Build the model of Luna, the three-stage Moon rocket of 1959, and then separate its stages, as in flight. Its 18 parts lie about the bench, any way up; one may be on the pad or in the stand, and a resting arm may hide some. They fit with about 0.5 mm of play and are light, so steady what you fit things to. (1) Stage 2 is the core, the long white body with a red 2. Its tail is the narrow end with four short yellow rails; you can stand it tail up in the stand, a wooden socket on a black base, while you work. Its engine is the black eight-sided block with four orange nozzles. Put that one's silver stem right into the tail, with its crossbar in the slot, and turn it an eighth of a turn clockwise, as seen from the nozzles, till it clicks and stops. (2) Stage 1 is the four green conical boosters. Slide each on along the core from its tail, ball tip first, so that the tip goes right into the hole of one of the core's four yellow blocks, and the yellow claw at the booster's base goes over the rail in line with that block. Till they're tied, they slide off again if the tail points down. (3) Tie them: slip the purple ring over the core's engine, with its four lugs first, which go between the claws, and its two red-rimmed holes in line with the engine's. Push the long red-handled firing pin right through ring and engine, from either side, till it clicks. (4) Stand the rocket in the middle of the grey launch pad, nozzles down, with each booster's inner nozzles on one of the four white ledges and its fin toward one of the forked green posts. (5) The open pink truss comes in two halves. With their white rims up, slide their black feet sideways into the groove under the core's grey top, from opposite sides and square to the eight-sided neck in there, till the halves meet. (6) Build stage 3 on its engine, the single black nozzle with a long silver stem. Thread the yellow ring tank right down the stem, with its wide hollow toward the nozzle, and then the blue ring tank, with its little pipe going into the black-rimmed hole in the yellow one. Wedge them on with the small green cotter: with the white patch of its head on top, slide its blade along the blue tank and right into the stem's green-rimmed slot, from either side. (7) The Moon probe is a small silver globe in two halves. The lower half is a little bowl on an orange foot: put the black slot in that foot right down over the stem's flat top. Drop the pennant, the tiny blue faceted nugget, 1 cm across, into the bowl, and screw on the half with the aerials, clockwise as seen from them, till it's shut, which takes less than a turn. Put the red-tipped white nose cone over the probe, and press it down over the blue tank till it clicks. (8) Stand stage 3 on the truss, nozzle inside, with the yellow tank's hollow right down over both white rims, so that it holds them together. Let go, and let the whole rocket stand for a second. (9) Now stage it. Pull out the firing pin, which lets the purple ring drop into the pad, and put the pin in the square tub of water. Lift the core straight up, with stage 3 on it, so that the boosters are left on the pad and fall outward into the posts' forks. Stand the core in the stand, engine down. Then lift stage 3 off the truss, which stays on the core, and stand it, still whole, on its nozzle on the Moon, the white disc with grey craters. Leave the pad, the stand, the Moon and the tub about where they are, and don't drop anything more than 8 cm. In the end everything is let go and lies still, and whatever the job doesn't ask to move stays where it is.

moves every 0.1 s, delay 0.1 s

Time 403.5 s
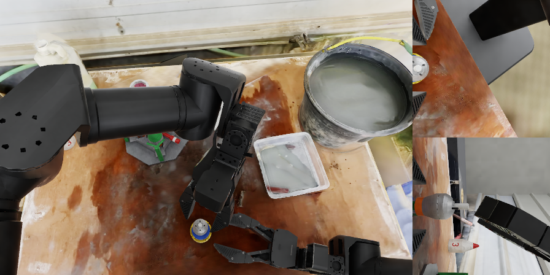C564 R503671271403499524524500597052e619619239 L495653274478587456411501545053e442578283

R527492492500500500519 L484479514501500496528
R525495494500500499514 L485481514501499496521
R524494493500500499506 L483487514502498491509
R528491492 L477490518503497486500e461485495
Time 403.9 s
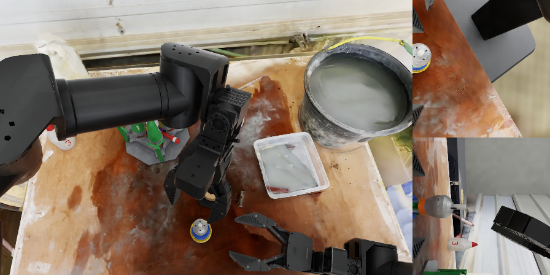C564 R512668269403499524524500597069e622614237 L490647278483588457411505545080e436574283

R524495493 L480491516503497489500e469485494
R511499498 L478493516505498491500
R503500500 L475494518505497488500
L479494517504496489500
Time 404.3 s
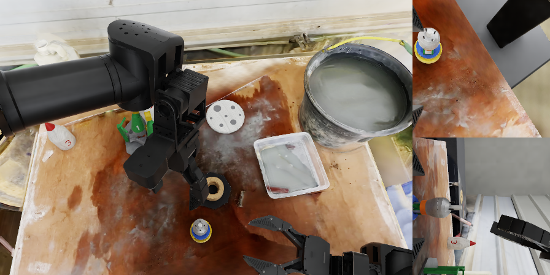C564 R519666267403499524524499597070e625610235 L480644285499593462411517543081e422571280

L480496516505496490500
L476497518506495489500
L477496518505494490500
L478498517506495491500
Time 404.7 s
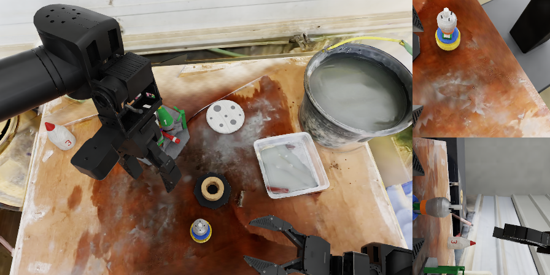C564 R519666267403499524524499597070e625610235 L470643292515595471412526539081e407573274

L475499519507494491500
L475499519507493491500
L475500519507493493500
L473501520508493494500
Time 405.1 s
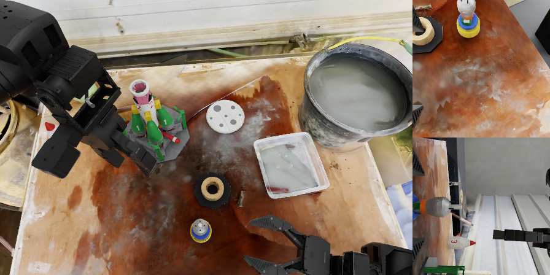C564 R519666267403499524524500597070e625610235 L459642300527595483412532535081e395577267

L472502521508492494500
L472503520508492495500
L471504520508492497500
L472504519508492497500
